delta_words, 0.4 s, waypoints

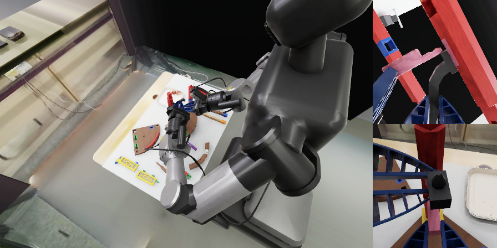R -9 765 559, -83 52 19, 22 0 97, 12. L -36 713 557, 4 20 98, -88 -46 13, 10. Camera 910, 0 86 51, 100 0 0

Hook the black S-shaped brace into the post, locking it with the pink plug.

R left 9 away 3 tipaway 0 close 12 L right 0 close 10
